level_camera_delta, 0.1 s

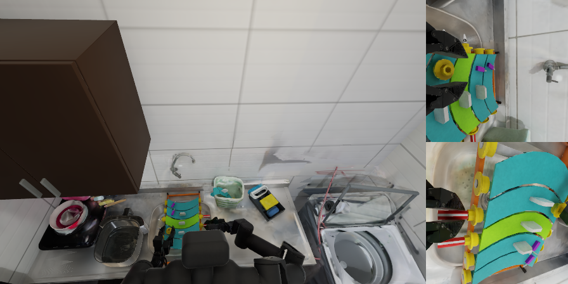R -7 1310 496, -59 75 32, -8 -44 89, 16. L -242 1240 450, 6 39 92, 100 -1 -6, 44. Camera 1352, 2 72 70, 100 -3 0

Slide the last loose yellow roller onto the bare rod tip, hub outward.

R500500500500500500484 L500511492521503499501
